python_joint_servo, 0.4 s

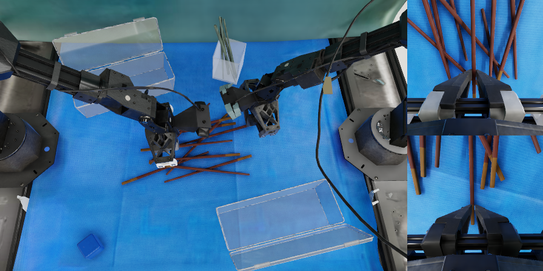R joints -16 9 41 13 29 -43, 77 -135 19, -4 23 -97, 96 28 2, 0. L joints 0 15 26 2 39 -6, 3 73 36, 3 -16 -99, -100 -8 -1, 5. Camera -316 4 798, 42 -2 -91, -2 -100 1
right.servo_j([-0.287, 0.155, 0.718, 0.228, 0.498, -0.752])
right.gripper.move(0.000)
left.servo_j([-0.008, 0.261, 0.457, 0.035, 0.685, -0.109])
left.gripper.move(0.005)

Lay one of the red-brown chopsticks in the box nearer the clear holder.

right.servo_j([-0.291, 0.168, 0.719, 0.225, 0.512, -0.750])
left.servo_j([-0.006, 0.203, 0.430, 0.030, 0.748, -0.102])
left.gripper.move(0.000)
